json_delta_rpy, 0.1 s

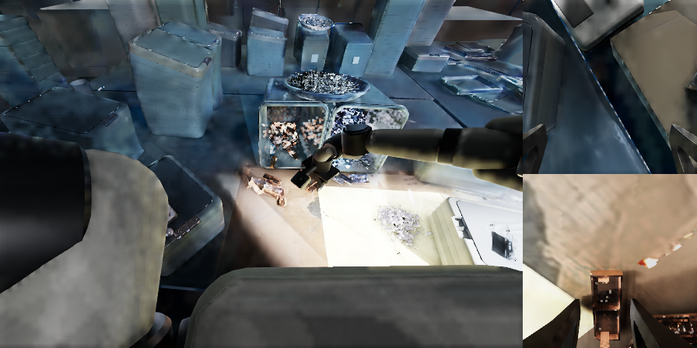R 492 -120 14, 0 0 -100, 78 63 0, 36. L 194 480 302, -21 -31 -93, -82 58 0, 89. Base. Camera 64 61 531, 68 0 -73, -1 -100 -1

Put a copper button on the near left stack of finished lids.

{"right": {"position": {"x": 0.1, "y": 0.9, "z": 0.0}, "rotation": {"roll": 0.1, "pitch": 0.0, "yaw": 0.1}, "grip": 0.34}}
